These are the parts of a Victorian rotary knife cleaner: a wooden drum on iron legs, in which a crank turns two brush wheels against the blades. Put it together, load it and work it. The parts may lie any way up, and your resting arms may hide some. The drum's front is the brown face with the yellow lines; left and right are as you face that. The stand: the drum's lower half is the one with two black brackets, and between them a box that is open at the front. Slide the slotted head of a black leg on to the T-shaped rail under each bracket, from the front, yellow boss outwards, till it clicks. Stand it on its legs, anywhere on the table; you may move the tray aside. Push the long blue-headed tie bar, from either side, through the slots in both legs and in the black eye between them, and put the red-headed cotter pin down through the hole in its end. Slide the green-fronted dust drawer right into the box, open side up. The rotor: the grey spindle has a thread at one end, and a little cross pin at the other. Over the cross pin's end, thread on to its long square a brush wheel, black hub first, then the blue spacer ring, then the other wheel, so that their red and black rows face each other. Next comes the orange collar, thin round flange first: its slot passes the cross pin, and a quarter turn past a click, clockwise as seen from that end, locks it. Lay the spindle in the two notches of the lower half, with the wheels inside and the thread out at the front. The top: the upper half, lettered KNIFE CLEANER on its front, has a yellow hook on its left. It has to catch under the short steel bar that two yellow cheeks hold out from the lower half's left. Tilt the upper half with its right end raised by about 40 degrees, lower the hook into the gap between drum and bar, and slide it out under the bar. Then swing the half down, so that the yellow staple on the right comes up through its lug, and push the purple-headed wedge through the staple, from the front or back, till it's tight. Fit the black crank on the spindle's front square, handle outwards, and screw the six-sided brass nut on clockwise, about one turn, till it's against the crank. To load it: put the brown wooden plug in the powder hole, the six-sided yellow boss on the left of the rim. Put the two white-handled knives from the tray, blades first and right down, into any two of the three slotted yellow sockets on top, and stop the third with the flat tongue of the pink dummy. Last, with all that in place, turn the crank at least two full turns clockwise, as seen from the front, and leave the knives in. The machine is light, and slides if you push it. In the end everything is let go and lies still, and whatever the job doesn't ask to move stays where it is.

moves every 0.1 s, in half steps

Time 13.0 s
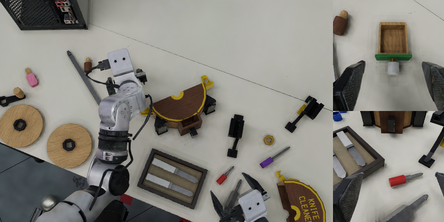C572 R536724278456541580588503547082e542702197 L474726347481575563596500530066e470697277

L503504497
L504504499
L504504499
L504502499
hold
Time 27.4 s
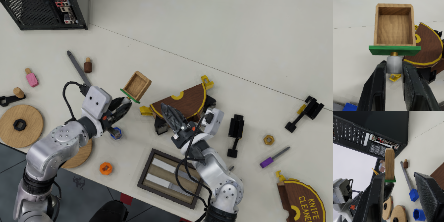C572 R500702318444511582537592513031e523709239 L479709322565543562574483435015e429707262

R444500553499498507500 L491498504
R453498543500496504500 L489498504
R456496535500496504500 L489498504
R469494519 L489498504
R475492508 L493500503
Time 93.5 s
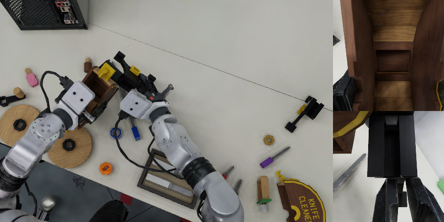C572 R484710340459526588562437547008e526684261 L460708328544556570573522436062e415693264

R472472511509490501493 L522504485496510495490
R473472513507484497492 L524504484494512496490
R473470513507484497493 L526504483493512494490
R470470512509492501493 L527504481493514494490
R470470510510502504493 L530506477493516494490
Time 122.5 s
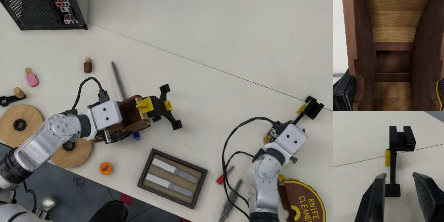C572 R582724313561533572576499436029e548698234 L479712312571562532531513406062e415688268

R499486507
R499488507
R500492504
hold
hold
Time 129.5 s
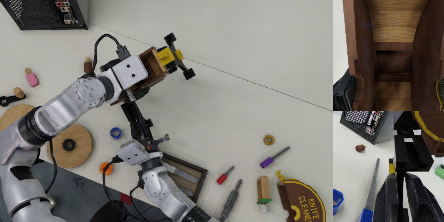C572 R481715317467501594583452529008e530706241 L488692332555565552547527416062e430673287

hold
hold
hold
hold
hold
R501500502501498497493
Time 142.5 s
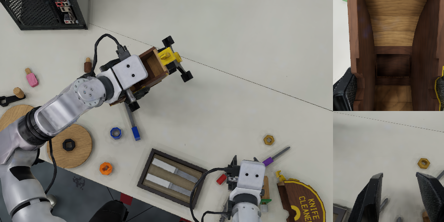C572 R549715289515552584599497484037e549698208 L488692332556565551547527416062e430673286

R596480405487520516500
R584462399487514512500
R577446396488510507500
R548452390483496505500
R523466385475482503500
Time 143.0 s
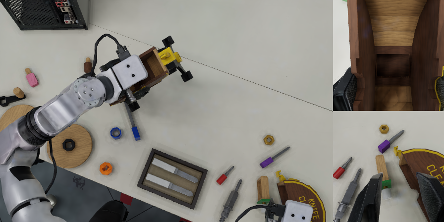C572 R564711263515567573598502479037e550685189 L488692332556565551547527416062e430673286

R490500411475470502500
R473526438475466497500
R472544474483474496500
R483552496488484498500
R494548513496494500500
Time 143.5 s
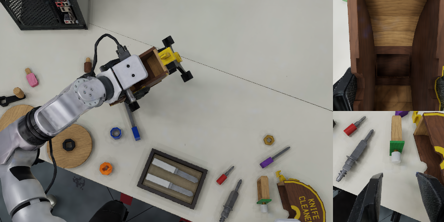C572 R558718254501576565600500499037e547680183 L488692332556565551547527416062e430673286

R502544514
R505528507
R506516498
R505506496
R507504497
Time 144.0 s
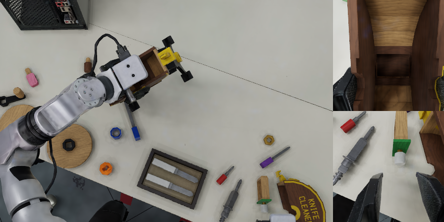C572 R558722256500577564600500500037e548682185 L488692332556565551547527416062e430673286

R507504497
R507502497
R506500498
R503500497
hold
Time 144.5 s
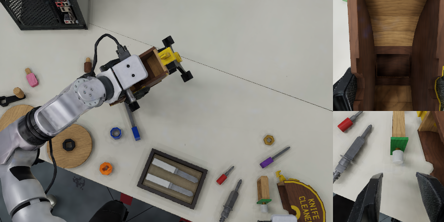C572 R558723256501577564600500498037e548682185 L488692332556565551547527416062e430673286

hold
hold
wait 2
R500512517501502502500
R500524532503504501500
R498534533
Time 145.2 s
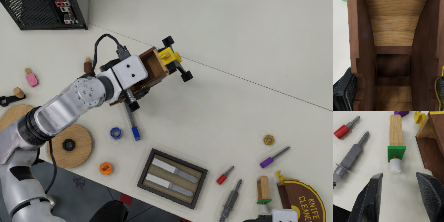C572 R559723259502576565600500497037e549683187 L488692332556565551547527416062e430673286

R496536523
R497530514
R496524512
R497518510
R498516512
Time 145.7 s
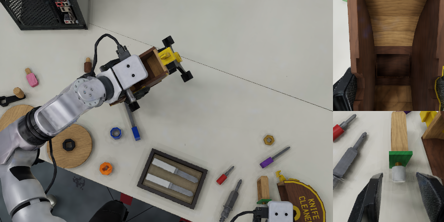C572 R559729263502576565600501496037e550687191 L488692332556565551547527416062e430673286

R499510507
R498506505
R496502501500500500463
R497500503500500500463
R497500503500500500478
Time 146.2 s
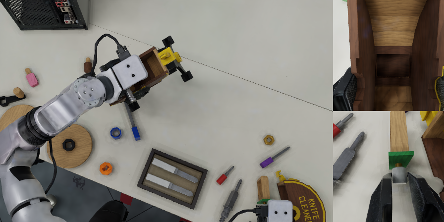C572 R559730264502577564600501496016e550688191 L488692332556565551547527416062e430673286

R496500501501500502485
R496500501501500502485
R496500501500500500485
hold
hold
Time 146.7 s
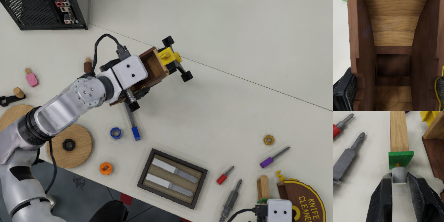C572 R559730264503577564600500495016e551688192 L488692332556565551547527416062e431673287

hold
hold
R494462522505496491490 L539494500496500491490
R487424544509492484490 L580490500492500480490
R477434576514484466490 L599488495487502477490
R470470592518480454490 L587486497487498479490
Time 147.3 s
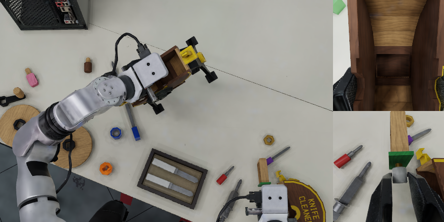C572 R556720275508570571599487502016e554688199 L502690331563561548548518414062e440676290

R469492590518482448490 L568490498490496487490
R476488581518484443490 L566492493491498489490
R481476570519486441490 L555492491493498492490
R486468562520488438490 L549492489493500492490e533490502
R489462552522492437490 L541492490495500493490e524488501
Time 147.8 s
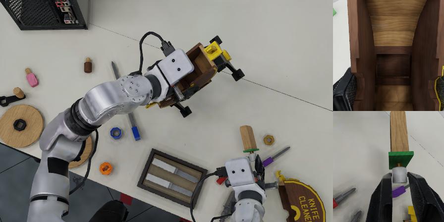C572 R551714293524550583584446508015e556692215 L515689330566559546551509415062e452676291

R491456547525494438490 L540494488496502495490
R492450538527494438490 L538496482496502495490
R494446533527496439490 L533496485
R495446526527496439490 L522494489
R496444523529498439490 L510492494
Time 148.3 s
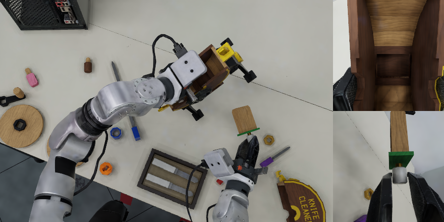C572 R548704301536520591552415498015e556691224 L521689329567559545552506415062e456675291

R498448516528500437490 L507494495
R498450512530500436490 L508494493
R492456507528500437490 L508494493
R491460504528498435490 L507494491e494488502
R488470498525498434490 L508494493e493488503
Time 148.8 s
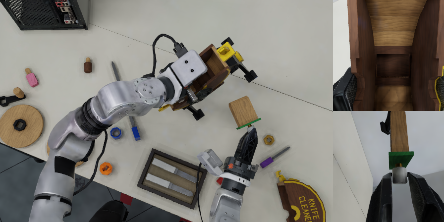C572 R547696303536486592509402482015e555690229 L522688329568558545552506415062e456675291

R485478495523498433490 L504498494
R482490492518498432490
R477498492515496431490 L497502503
R473502502513496436490 L497502503
R465502516514496443490
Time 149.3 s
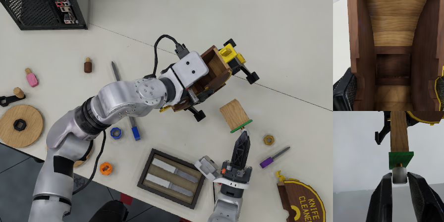C572 R543697302521464591466410472015e553691232 L522688328568558545551506414062e455674291

R468496528511496463490
R474490532507498480490
R485488521505500491490
R491490510504500494490
R497488503504500494490
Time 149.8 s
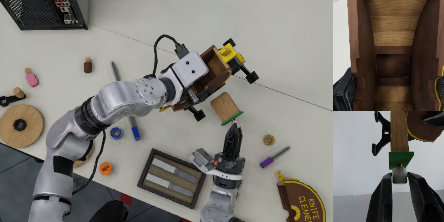C572 R539697306517460590457415470015e550693238 L522688328568558545551506414062e455674291

R497488503505498496490
R497488503505498496490
R496486501505498496490
R496488501506498498490
R498492501
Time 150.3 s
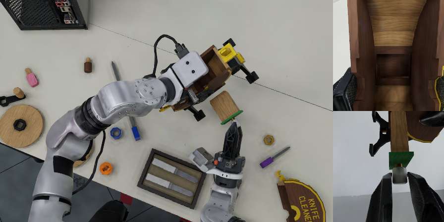C572 R539696307516459590456416469015e550692238 L522688328568558545551506414062e455674291

hold
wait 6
R497500503
R494502507
R493502509
R493504509
